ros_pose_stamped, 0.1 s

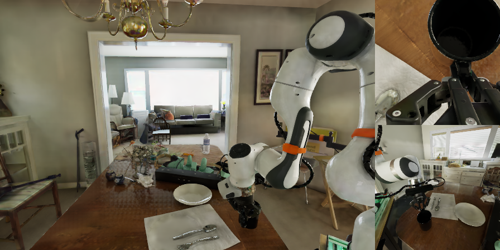R 355 -139 94, 4 -36 -93, -100 0 -4, 16. Camera 127 535 605, 61 -77 -18, -79 -62 0
pose: {position: {x: 0.3554, y: -0.1387, z: 0.0940}, orientation: {x: 0.691, y: -0.699, z: 0.144, w: 0.115}}
gripper: {position: 0.0160}

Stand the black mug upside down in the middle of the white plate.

pose: {position: {x: 0.3735, y: -0.1511, z: 0.1173}, orientation: {x: 0.650, y: -0.749, z: 0.125, w: 0.024}}
gripper: {position: 0.0004}
